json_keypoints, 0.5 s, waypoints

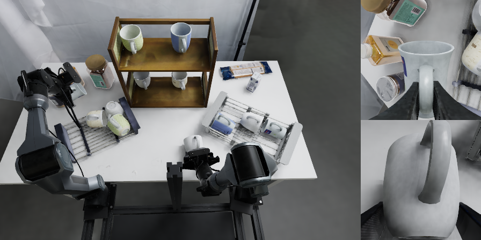R 155 -101 38, 78 14 -61, 17 -99 -2, 74. L 352 406 246, 51 10 -85, -70 -53 -48, 13. Camera -162 -22 900, 49 -2 -87, -2 -100 0
{"right": {"points": [61.1, -118.4, 111.2, 146.8, -55.1, 39.0, 162.6, -147.2, 37.4]}, "left": {"points": [290.4, 394.1, 348.4, 340.5, 397.3, 238.2, 363.3, 414.4, 253.9]}}

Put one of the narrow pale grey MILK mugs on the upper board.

{"right": {"points": [60.8, -121.1, 106.8, 144.0, -45.7, 33.6, 166.1, -162.9, 35.3]}, "left": {"points": [290.4, 394.1, 348.4, 344.9, 400.6, 241.2, 358.9, 411.1, 250.8]}}
